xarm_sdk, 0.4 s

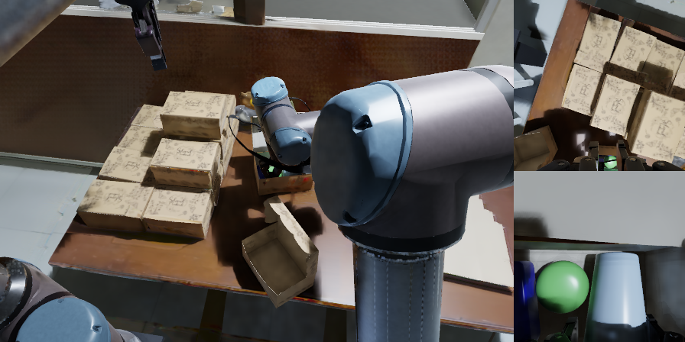R 519 -1 31, 7 -22 -97, 29 -93 23, 66. L 435 261 423, 2 -6 -100, 94 33 0, 20. Camera -117 -10 764, 66 11 -74, 15 -99 -1
right.set_servo_cartesian([518.8, -1.3, 31.3, 166.9, 0.0, 17.6])
right.set_gripper_position(642)
left.set_servo_cartesian([435.1, 261.3, 423.3, 179.9, 4.0, 109.5])
left.set_gripper_position(195)

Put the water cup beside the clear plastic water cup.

right.set_servo_cartesian([518.9, -2.7, 25.5, 167.1, 0.1, 17.6])
right.set_gripper_position(638)
left.set_servo_cartesian([435.0, 261.4, 423.3, 179.9, 3.9, 109.5])
left.set_gripper_position(191)
